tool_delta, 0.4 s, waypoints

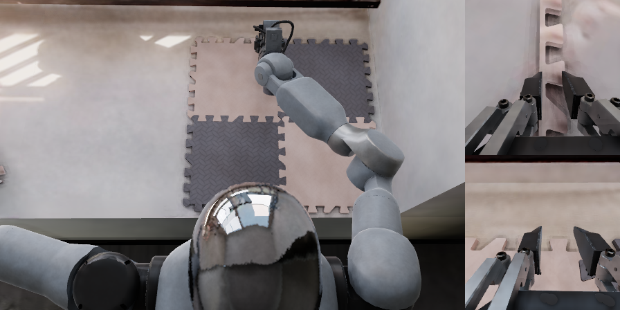R 113 1170 807, 1 60 80, 100 0 -1, 36. L -758 1221 483, -32 76 56, 87 0 50, 23. Camera 1234, 0 95 32, 100 0 0

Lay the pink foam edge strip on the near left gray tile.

R500500500500500500501 L519499478501500499477
